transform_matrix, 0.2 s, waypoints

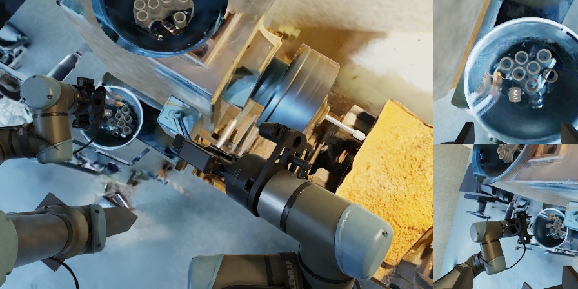R 403 52 1309, 1 83 -56, 31 -53 -79, 88. L 362 441 879, 16 7 -98, -85 -49 -17, 87. Camera 344 -38 1876, 14 10 -98, 59 -81 0
right matrix: 0.951 0.308 0.008 0.403 0.165 -0.531 0.831 0.052 0.260 -0.790 -0.556 1.309; gripper: 0.088
left matrix: 0.499 -0.852 0.158 0.362 -0.866 -0.494 0.072 0.441 0.016 -0.173 -0.985 0.879; gripper: 0.087

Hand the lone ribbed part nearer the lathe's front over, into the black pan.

done
